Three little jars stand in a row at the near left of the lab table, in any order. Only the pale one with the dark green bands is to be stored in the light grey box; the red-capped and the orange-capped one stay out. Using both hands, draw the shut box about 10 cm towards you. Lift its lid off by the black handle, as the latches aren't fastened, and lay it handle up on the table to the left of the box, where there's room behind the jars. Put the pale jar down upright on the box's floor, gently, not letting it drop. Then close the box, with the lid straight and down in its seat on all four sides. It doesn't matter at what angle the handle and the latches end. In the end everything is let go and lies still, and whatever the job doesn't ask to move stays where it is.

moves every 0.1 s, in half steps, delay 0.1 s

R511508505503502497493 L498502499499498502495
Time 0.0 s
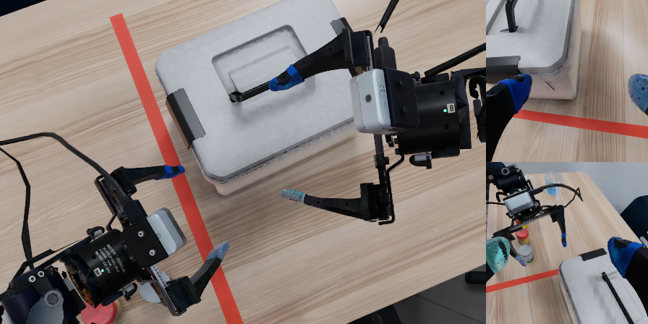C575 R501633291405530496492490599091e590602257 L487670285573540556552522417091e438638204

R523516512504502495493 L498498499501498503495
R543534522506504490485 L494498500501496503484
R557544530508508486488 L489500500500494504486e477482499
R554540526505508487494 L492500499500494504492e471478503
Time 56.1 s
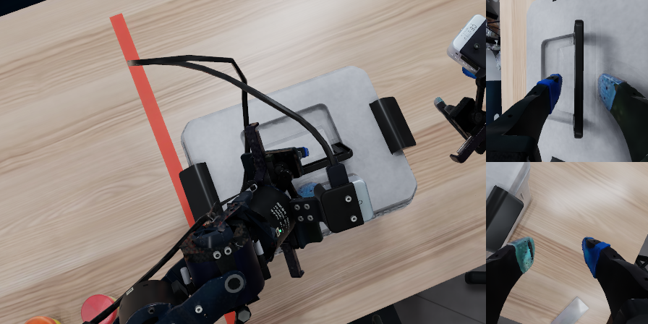C575 R556666318466582546566486574044e593591253 L515665294543567561530553421035e449638228

L454450464
L433436458
L433440468
L444454479
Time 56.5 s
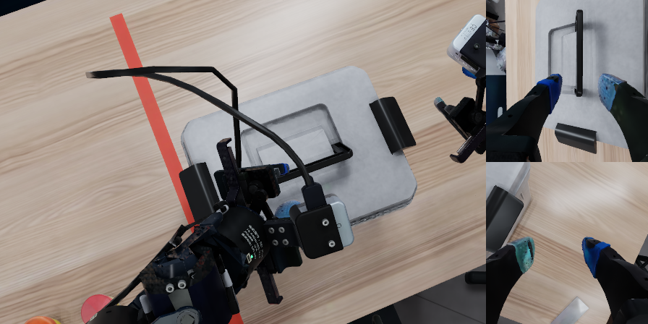C575 R556666318466582546566486574044e593591253 L508655287544567560530552420035e443636224

L467476491
L485490500
L494500500
L496500500
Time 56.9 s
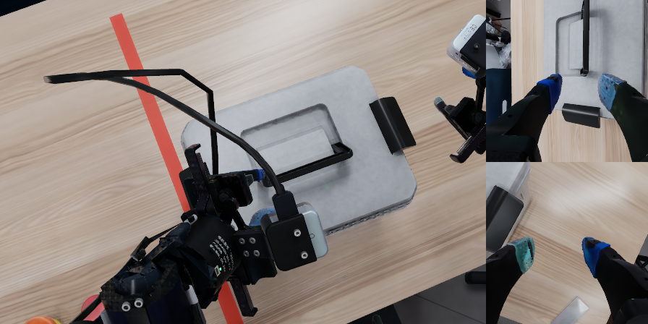C575 R556666318466582546566486574044e593591253 L503651285543567560530552420035e439634222

hold
hold
hold
hold
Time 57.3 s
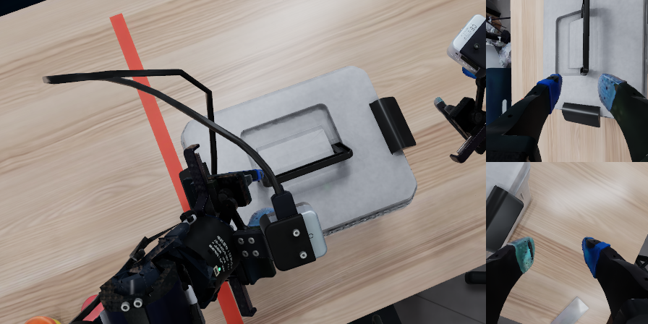C575 R556666318466582546566486574044e593591253 L503651285543567560530552420035e439634222

hold
hold
hold
hold
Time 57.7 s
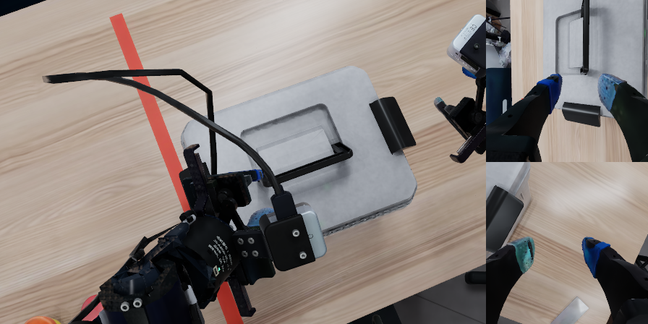C575 R556666318466582546566486574044e593591253 L502651285543567560530552420035e439634222

hold
hold
hold
hold
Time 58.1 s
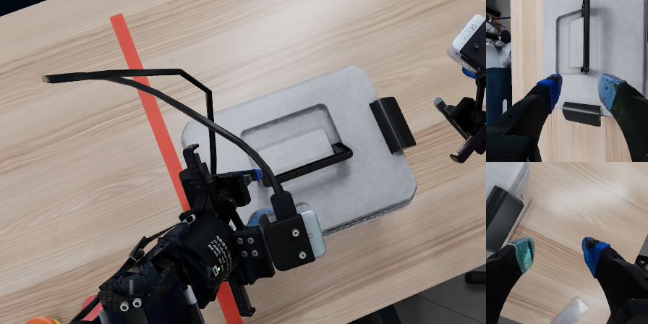C575 R556666318466582546566486574044e593591253 L502651285543567560530552420035e439634222

done
